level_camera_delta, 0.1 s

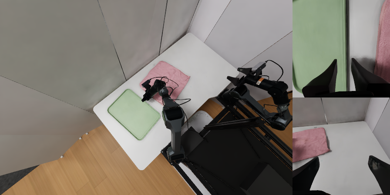R 577 710 381, -52 52 68, 80 2 59, 100. L -6 921 277, -42 89 -15, 60 40 70, 29. Camera 977, 0 96 29, 100 0 0

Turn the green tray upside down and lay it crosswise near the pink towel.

L496510497500500501501
